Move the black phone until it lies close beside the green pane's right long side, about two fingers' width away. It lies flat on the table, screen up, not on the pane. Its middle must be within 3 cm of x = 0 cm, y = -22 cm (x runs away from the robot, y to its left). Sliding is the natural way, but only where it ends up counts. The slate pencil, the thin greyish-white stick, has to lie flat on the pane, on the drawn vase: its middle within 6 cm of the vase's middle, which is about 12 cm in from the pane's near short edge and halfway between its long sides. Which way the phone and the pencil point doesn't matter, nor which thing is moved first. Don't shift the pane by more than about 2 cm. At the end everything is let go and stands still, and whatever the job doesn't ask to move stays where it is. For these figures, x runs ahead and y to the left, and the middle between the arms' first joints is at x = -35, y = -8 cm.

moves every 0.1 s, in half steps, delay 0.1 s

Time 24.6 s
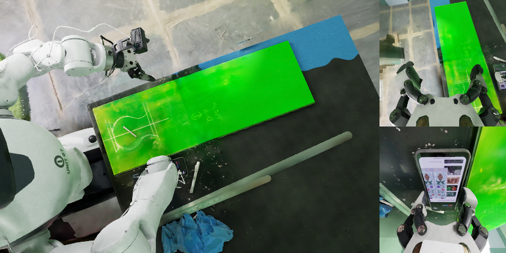C582 R481786244499600500471500596079e469655204 L473724340579558518522499403120e364735346

R498500486
R499504490500496500490
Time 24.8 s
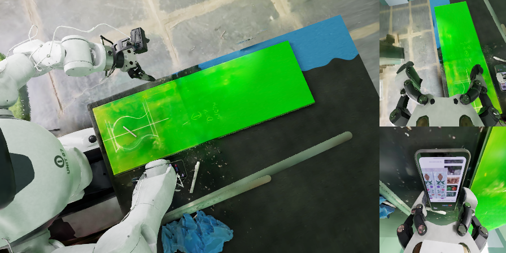C582 R480786242500600500471500596079e470655203 L473724340579558518522499403120e364735346

R503508491500494500490
R501512489500494500490
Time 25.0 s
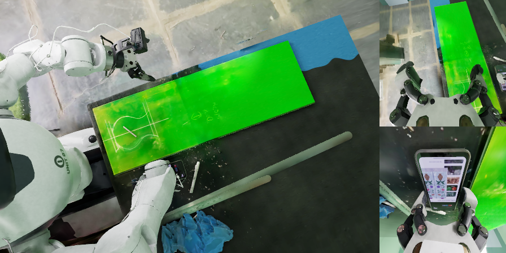C582 R480787242500600500468500595079e470655203 L473724340579558518522499403120e364735346

R497514490500494500490
R498516492
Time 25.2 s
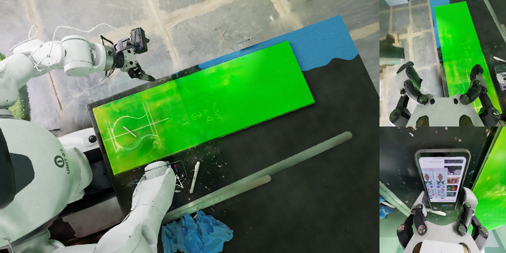C582 R480788241500600500466500594079e470656203 L473724340579558518522499403120e364735346

R501516496
R501510497
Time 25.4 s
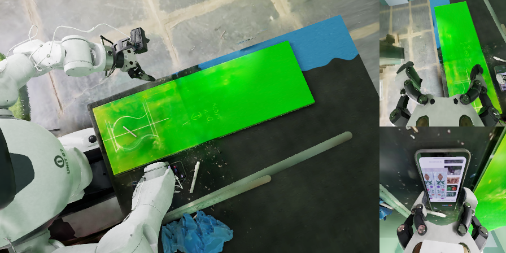C582 R479790240500600500466500594079e470657203 L473724340579558518522499403120e364735346

R506504498
R506500500
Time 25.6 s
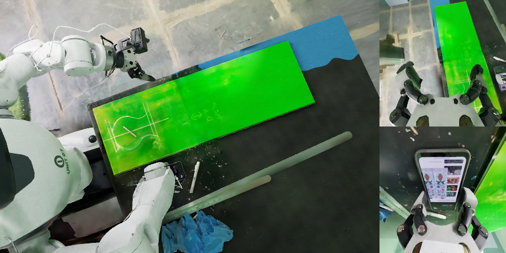C582 R479790240500600500466500594079e471657203 L473724340579558518522499403120e364735346

R506500500
R504500501
hold
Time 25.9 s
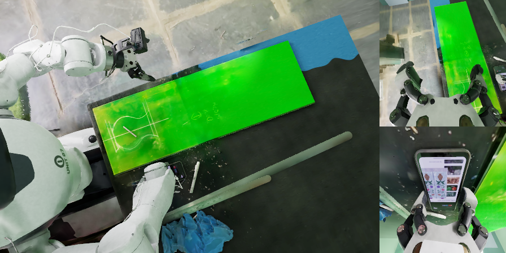C582 R479790240500600500466500594079e471657203 L473724340579558518522499403120e364735346

hold
hold
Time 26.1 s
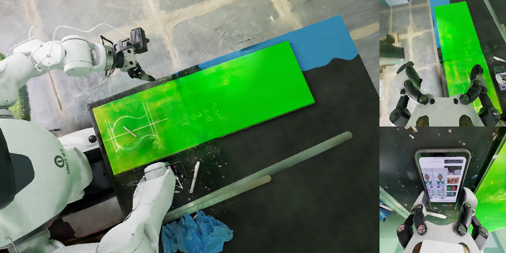C582 R480790240500600500466500594079e471657203 L473724340579558518522499403120e364735346

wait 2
R499500498500500500522
R499498498500500500522
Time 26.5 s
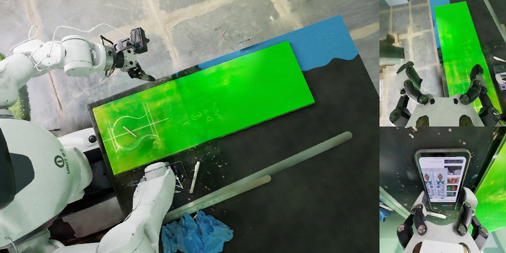C582 R480790240500600500466500594082e471657203 L473724340579558518522499403120e364735346

R500496500500500500517
R500494500
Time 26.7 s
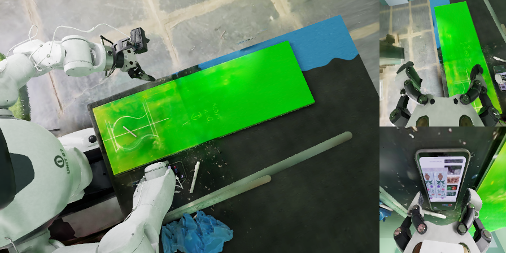C582 R480790240500600500466500594099e471657203 L473724340579558518522499403120e364735346

R500480500
R499468498
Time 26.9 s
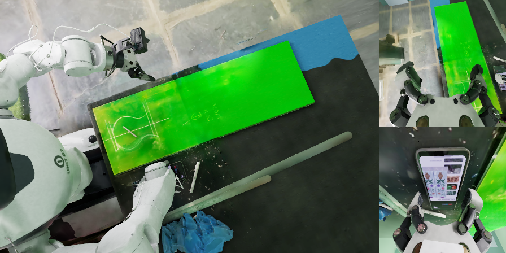C582 R480789240500600500466500594099e470656203 L473724340579558518522499403120e364735346

R500444500
R499428503
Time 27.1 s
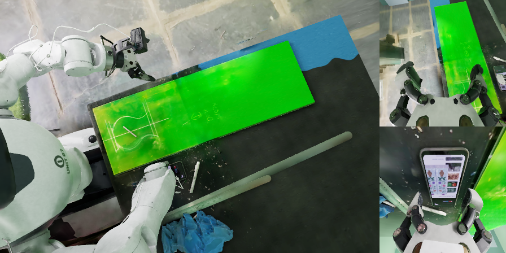C582 R480784240500600499466501594099e468652201 L473724340579558518522499403120e364735346

R502418506
R503418503
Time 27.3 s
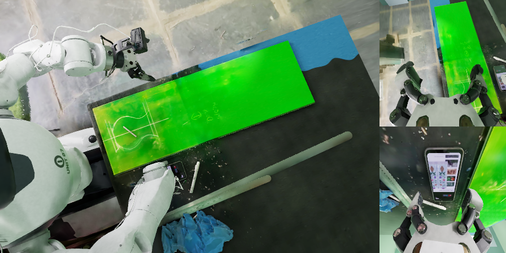C582 R480776240500600499466500594099e466647199 L473724340579558518522499403120e364735346

R501448504
R501482502
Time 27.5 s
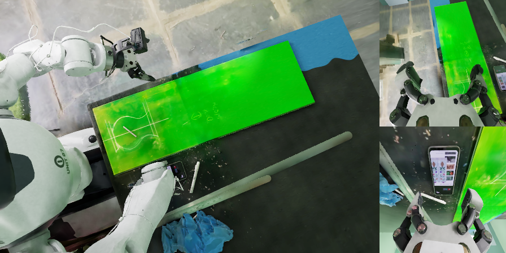C582 R480770240501600500466500594099e464643197 L473724340579558518522499403120e364735346

hold
hold
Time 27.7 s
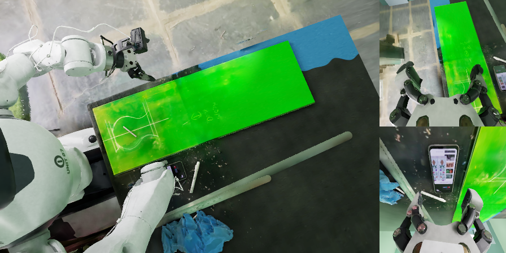C582 R480770240500600500466500594099e463642197 L473724340579558518522499403120e364735346

hold
hold
hold
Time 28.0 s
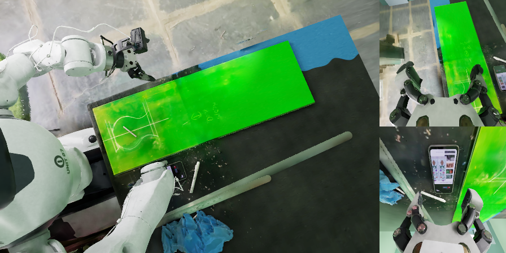C582 R480770240500600500466500594099e463642197 L473724340579558518522499403120e364735346

hold
hold
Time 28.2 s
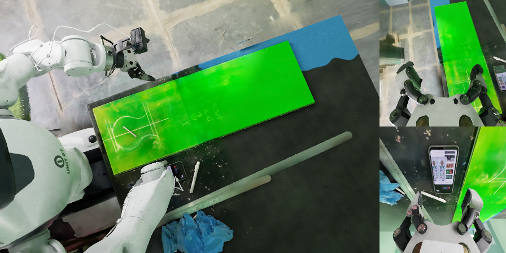C582 R480770240500600500466500594099e463642197 L473724340579558518522499403120e364735346

hold
hold
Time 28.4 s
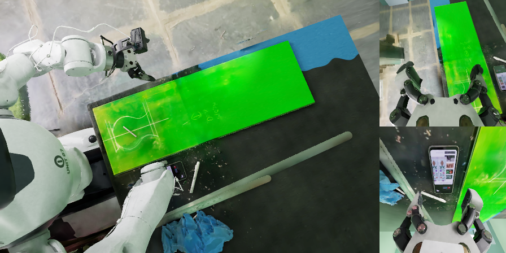C582 R480770240500600500466500594099e463642197 L473724340579558518522499403120e364735346

hold
hold
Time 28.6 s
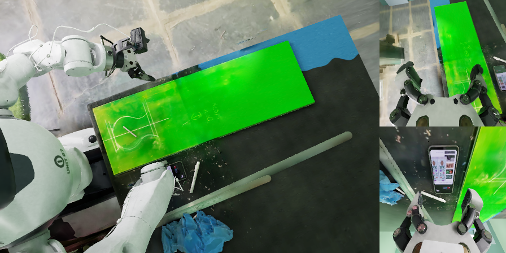C582 R480770240500600500466500594099e463642197 L473724340579558518522499403120e364735346

hold
hold
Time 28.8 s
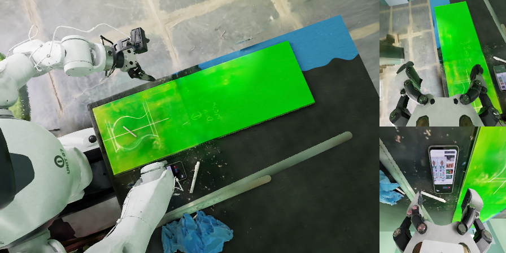C582 R480770240500600500466500594099e463642197 L473724340579558518522499403120e364735346

done
